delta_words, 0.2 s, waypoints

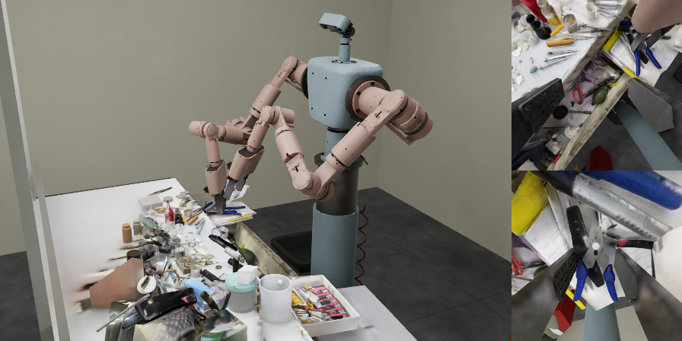R -139 873 1950, 11 99 -3, 16 1 99, 47. L -81 722 1761, -36 92 17, 45 1 90, 82. Camera 908, 0 34 94, 100 0 0

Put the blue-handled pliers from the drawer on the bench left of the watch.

R right 1 up 8 tipaway 0 close 46 L right 0 open 1
